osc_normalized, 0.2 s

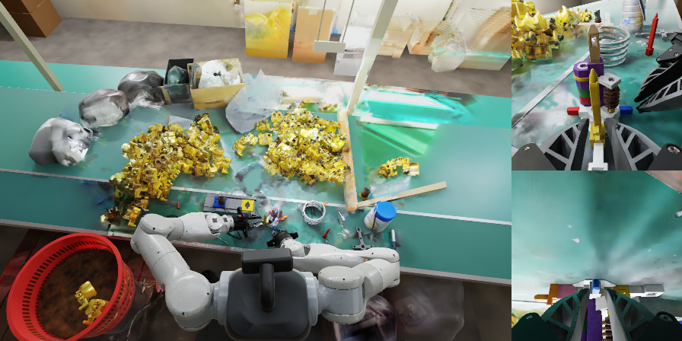R 359 -86 40, 69 19 -70, -26 97 1, 19. L 404 -4 66, 23 -86 -45, -97 -23 -5, 17. Camera -119 31 1310, 54 -2 -84, -5 -100 -1

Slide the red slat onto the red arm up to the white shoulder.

[-0.007, -0.003, 0.012, 0.000, 0.000, 0.000, 0.55, -0.005, 0.022, 0.013, 0.090, -0.251, -0.067, 0.58]
